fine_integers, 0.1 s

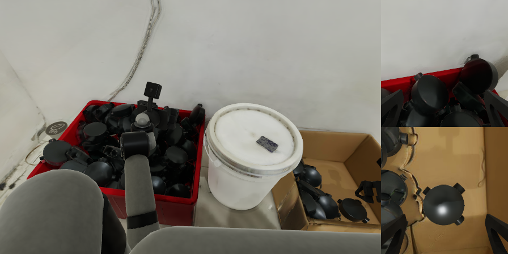R 381 -568 148, 36 -6 -93, -12 -99 2, 89. L 580 161 348, 89 -33 -31, -35 -94 1, 90. Base. Camera 66 62 772, 71 1 -70, 3 -100 1
38111,-56849,14802,30403,-1831,5757,8880,58029,16079,34832,23498,-4087,16932,8954,0,0,0

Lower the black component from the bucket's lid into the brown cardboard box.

37834,-56746,15222,30464,-1846,5626,8999,58031,16079,34838,23498,-4087,16933,9000,-1,0,3
